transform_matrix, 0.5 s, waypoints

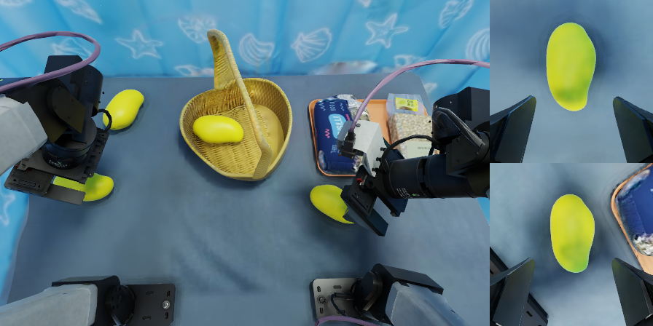R 175 -212 98, 23 47 -85, 84 -54 -8, 86. L 232 305 93, 5 60 -80, 99 -14 -4, 86. Camera 50 1 558, 39 -2 -92, -3 -100 1
right matrix: 0.497 0.837 0.228 0.175 0.696 -0.542 0.471 -0.212 0.518 -0.075 -0.852 0.098; gripper: 0.086
left matrix: 0.140 0.989 0.053 0.232 0.786 -0.144 0.601 0.305 0.602 -0.043 -0.797 0.093; gripper: 0.086

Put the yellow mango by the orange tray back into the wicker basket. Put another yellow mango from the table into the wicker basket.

right matrix: 0.447 0.863 0.237 0.172 0.747 -0.506 0.432 -0.216 0.492 -0.016 -0.870 0.096; gripper: 0.087
left matrix: 0.114 0.991 0.075 0.229 0.761 -0.135 0.634 0.315 0.638 -0.015 -0.770 0.094; gripper: 0.087
